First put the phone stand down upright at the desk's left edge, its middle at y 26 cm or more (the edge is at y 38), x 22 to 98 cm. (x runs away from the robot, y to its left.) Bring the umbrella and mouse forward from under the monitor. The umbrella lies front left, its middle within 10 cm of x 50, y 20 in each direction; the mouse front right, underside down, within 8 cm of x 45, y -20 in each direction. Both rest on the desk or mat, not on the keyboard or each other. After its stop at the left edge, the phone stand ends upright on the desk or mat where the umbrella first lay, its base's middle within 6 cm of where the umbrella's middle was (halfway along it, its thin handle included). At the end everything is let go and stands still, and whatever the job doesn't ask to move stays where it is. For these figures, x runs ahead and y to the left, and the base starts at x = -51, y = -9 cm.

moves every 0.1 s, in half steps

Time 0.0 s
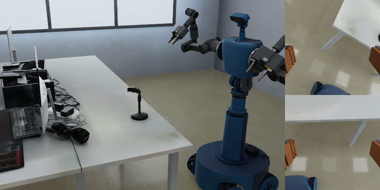C520 R557612859434570474466503594068 L643614631433571477437463568068 E500532

B505501496
L499504502 B510502493
L499504502 B515502491
B518503490
B519503489
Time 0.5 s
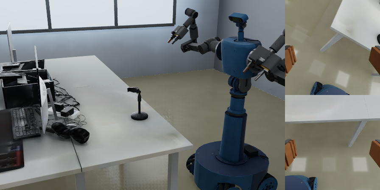C520 R556612859434570475467503594068 L637614630433571478438463569068 E500532

B519503489
B519503489
B518503489
B518503489
B518503489
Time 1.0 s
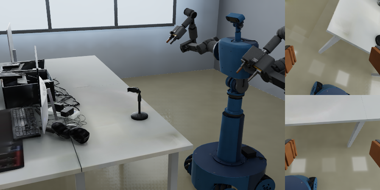C520 R552612860433570477470503595068 L628614628432571480440463571068 E500532

B519503489
B519503489
B519504489
B519504489
B519504489
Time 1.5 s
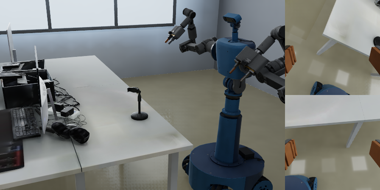C520 R549612860432570479472503596068 L618614626432571482442463573068 E500532

B519503489
B518503489
B518503489
B518503489
B518503489
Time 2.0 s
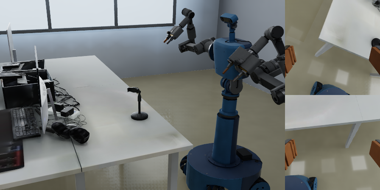C520 R546612861432570480475503597068 L609614625431571484444463574068 E500532

B519503489
B519503489
B519503489
B519503489
B519504489
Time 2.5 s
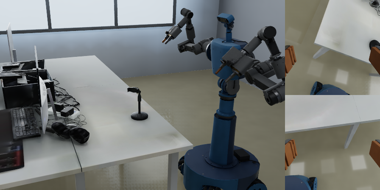C520 R543612862431570482478503597068 L599614624431571486446463576068 E500532

B518504489
B518504489
B518503489
B519503489
B519503489
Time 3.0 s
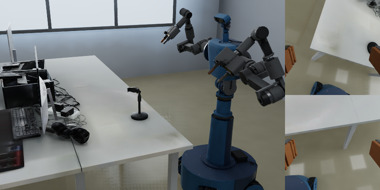C520 R540612862431570484481503598068 L589614623431571488449463577068 E500532

B519503490
B519503490
B518503489
B518503489
B518503489
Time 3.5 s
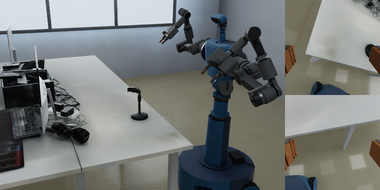C520 R537612863430570486483503599068 L579614623430571490451463579068 E500532

B519503489
B519503489
B519502489
B519502489
B519502489
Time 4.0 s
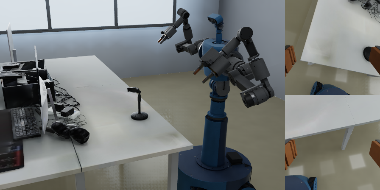C520 R534612864430570488486503599068 L570614622430571492453463580068 E500532

B519502489
B519502489
B519502489
B519502489
B518502489
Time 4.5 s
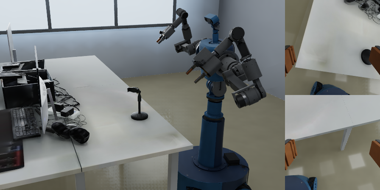C520 R531612865430570490489503599068 L560614622430571494455463581068 E500532

B518502489
B518502489
B519503489
B519503489
B519503489
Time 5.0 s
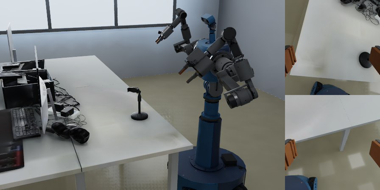C520 R528612865429570492492503600068 L550614623430571496457463582068 E500532

B519502489
B519502489
B519502489
B519502489
B519502489
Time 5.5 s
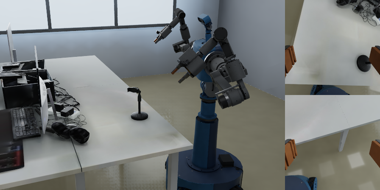C520 R525612867429570494494503600068 L540614623430571498460463584068 E500532

B519502489
B519502489
B519502489
B519502489
B518502490
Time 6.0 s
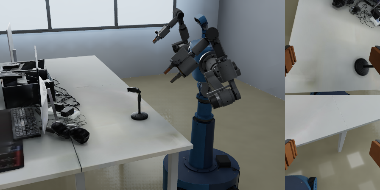C520 R522612868429570496497503600068 L530614624430571500462463585068 E500532

B518503490
B518503489
B519503489
B519502489
B519502489
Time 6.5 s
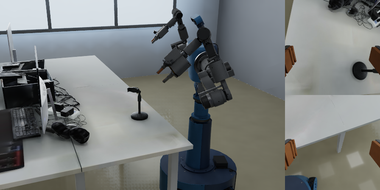C520 R519612869429570498500503600068 L521614625430571502464463586068 E500532

B519502489
B519502489
B519502489
B519502489
B519502489
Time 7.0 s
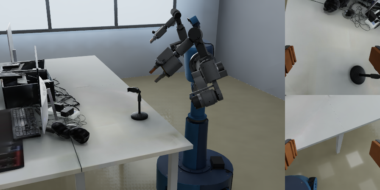C520 R516612871429570500503503600068 L511614627430571504467463587068 E500532

B519502489
B519503489
B519503489
B519503489
B519502489
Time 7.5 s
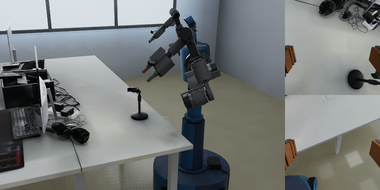C520 R513612872429570502506503600068 L502614628430571506469463588068 E500532

B519502489
B518502489
B518502489
B518502489
B519502489
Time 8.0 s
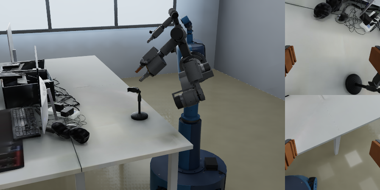C520 R511612873429570504508503600068 L492614630430571508472463588068 E500532

B519503489
B519503489
B519503489
B519502489
B519502489
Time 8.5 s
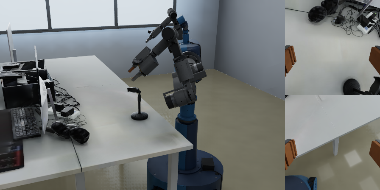C520 R508612875429570506511503599068 L483614632430571510474463589068 E500532

B519502489
B519502489
B519502490
B519503489
B519503489
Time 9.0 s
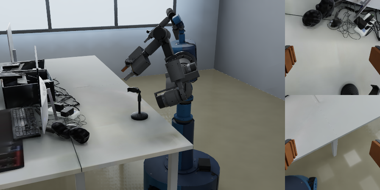C520 R505612877429570508514503599068 L473614635431571511477463590068 E500532

B519503489
B519502489
B519502489
B519502489
B519502489
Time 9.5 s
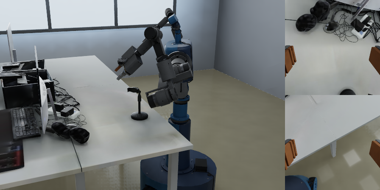C520 R502612878430570510517503599068 L464614638431571513479463590068 E500532

B518503489
B518503489
B518503489
B519502489
B519502489
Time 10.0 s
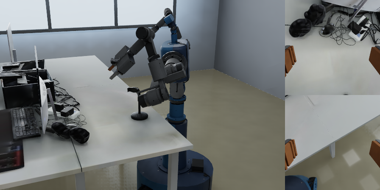C520 R500612880430570512519503598068 L454614641431571515482463591068 E500532

B519502489
B519502489
B519503489
B519503489
B519503489
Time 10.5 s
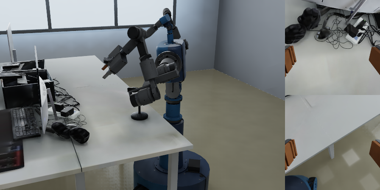C520 R497612882430570514522503597068 L445614644432571517484463591068 E500532

B519502490
B519502489
B514502492
B509501495
hold
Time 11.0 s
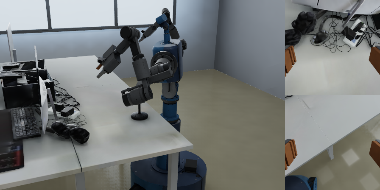C520 R495612884431570515524503597068 L438614647432571519486463592068 E501533

hold
hold
hold
hold
E620545
E620545
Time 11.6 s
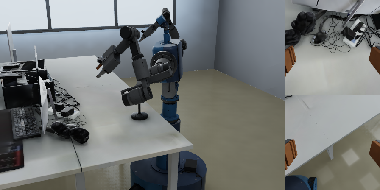C520 R495612884431570515524503597068 L438614647432571519486463592068 E510538

E577518
E521501
hold
hold
L500500502
L502498511502500498500
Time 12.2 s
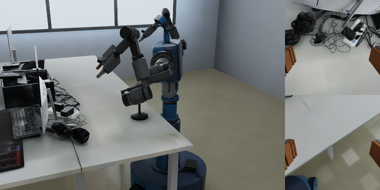C520 R495612884431570515524503597068 L438614647432571519486462592068 E524541

L504498521503498496500
L505498529503498494500
L507498538505496493500
L512498547506496489500
L514500555506496487500
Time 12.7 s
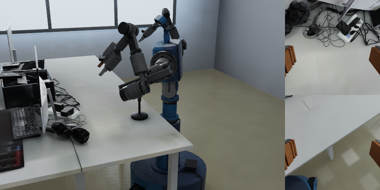C520 R495612884431570515524503597068 L440614657437575520480459589068 E524541

L519504562506494487500
L525508566507494485500
L530512571508492481500
L533516573506490479500
L539522574504490478500
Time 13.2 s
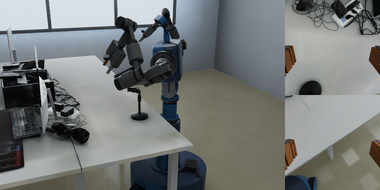C520 R495612884431570515524503597068 L447617675448583521465457583068 E524541

L546528573504488478500
L550532570502486476500
L557534567499484473500
L561538564496484475500
L564540559496484475500
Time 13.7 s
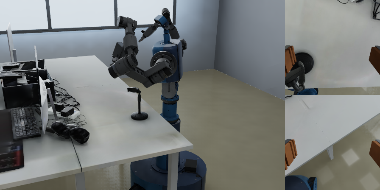C520 R495612884431570515524503597068 L462625693466593516443466575068 E524541

L566542553494482475500
L567542547492480476500
L568540539492480478500
L567538533491482480500
L564536526489482482500
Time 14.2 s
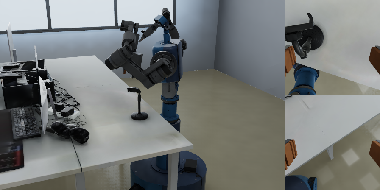C520 R495612884431570515524503597068 L479636704484599505424484563068 E524541

L559532521488484486500
L552528516490486488500
L545522510492488488500
L537518507492490490500
L528514505493492495500
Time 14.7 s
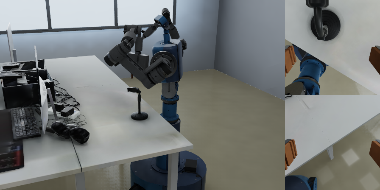C520 R495612884431570515524503597068 L491642707494600495415497553068 E524541

L516508503
L506502501
hold
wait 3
L503512496500506500500
L505522493500514500500
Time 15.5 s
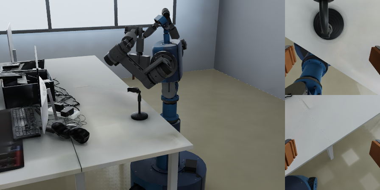C520 R495612884431570515524503597068 L493644707495600495417499555068 E524541

L507526493500518498500
L507520495500514500500
L505520495500514500500
L505524493500518500500
L505526493500518500500
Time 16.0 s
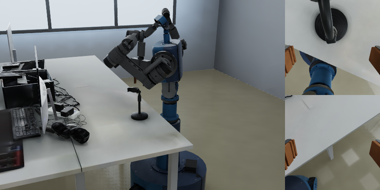C520 R495612884431570515524503597068 L495650706494600495426499568068 E524541

L505520495500512500500
L503522496
L501526496
L500528498
L498528498
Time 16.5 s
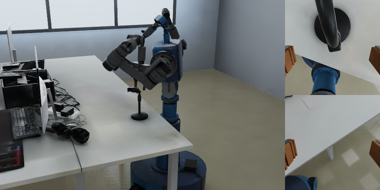C520 R495612884431570515524503597068 L495657705494600496429499570068 E524541

L498518498
L500518500
L500524500
L498528498
L498528498
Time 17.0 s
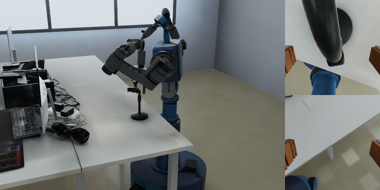C520 R495612884431570515524503597068 L495663704494600496429499570068 E524541

L500518500
L500506500500502500460
L500500500500500500460
L500500500500500500460
L500500500500500500468
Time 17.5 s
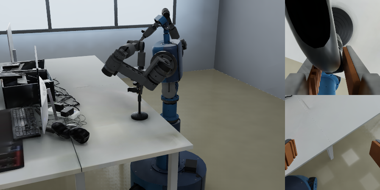C520 R495612884431570515524503597068 L495665704494600496429499570017 E524541

L500500500500500500484
L500500500500500500484
L500500500500500500484
L500464500
L500428500
L492418488
L486422475
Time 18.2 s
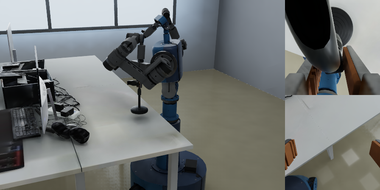C520 R495612884431570515524503597068 L494651702494600495429499571018 E524541

L480428464
L476432455
L474434453
L476434455
L486462475
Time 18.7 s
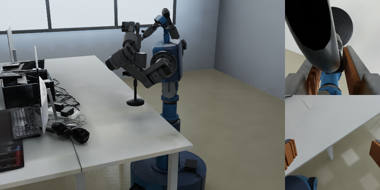C520 R495612884431570515524503597068 L488634691494600495429499571018 E524541

L497490493
hold
hold
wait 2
L492498499
L473492493505500505490
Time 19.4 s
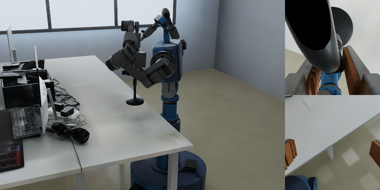C520 R495612884431570515524503597068 L487633690494600496429498571018 E524541

L448486482508500510490
L425482468510498512490
L407480451512496514490
L397480430511492516490
L393486405509486518490
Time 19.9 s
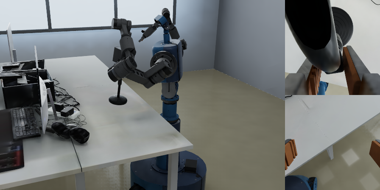C520 R495612884431570515524503597068 L464629677480598504429482568018 E524541

L398494380505482515490
L412508358502480511490
L431524341499476506490
L458538330498474500490
L486552329497472493490
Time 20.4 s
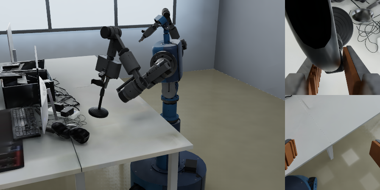C520 R496612884431570516525503597068 L446634637474597499419479554018 E524541

L514566336496472487490
L537572350497474481490
L554572372500476480490
L561566397500480480490
L559558423501484482490
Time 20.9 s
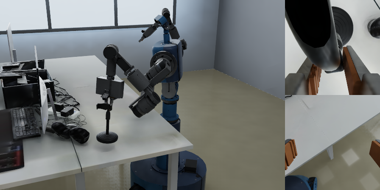C520 R495612884431570516525503597068 L457652603491599493407495537018 E524541

L548544448503488486490
L532526471501494492490
L512508488
hold
hold
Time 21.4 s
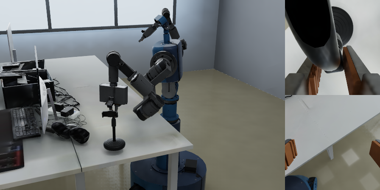C520 R495612884431570515524503597068 L463657597497600494406499533018 E524541

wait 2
L489502496
L477504492
L475504491
L475504491
L473504491
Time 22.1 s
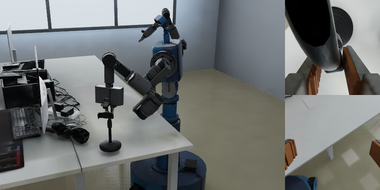C520 R495612884431570515524503597068 L457658595497600494406499533018 E524541

L477504492
L477504492
L475504491
L475504491
L475504491
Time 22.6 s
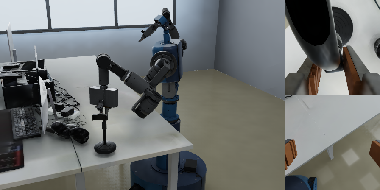C520 R495612884431570515524503597068 L450659592497600493406499533018 E524541

L473504491
L477504492
L477504492
L475504491
L473504491
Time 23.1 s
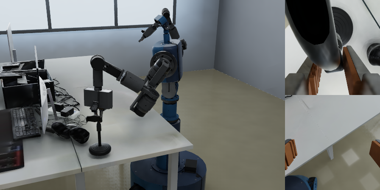C520 R495612884431570515524503597068 L444660590497600493406499533018 E524541

L473504491
L475504493500498500490
L479504494
L479510492
L479516492
